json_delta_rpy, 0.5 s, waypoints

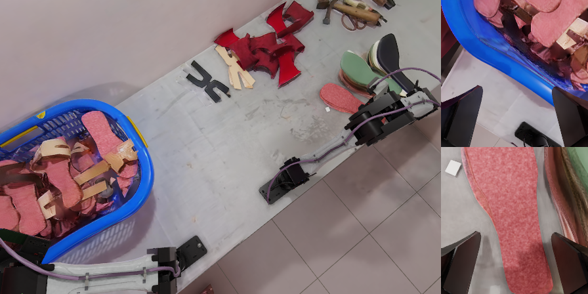R 43 -630 38, 75 3 -66, 13 -99 10, 87. L 191 473 330, 56 38 -74, 57 -82 0, 87. Camera -39 85 1074, 25 -18 -95, -58 -81 0

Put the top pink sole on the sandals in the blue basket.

{"right": {"position": {"x": -3.6, "y": -5.4, "z": -30.0}, "rotation": {"roll": -1.0, "pitch": 2.0, "yaw": 0.0}}, "left": {"position": {"x": 0.0, "y": 0.0, "z": 0.1}}}
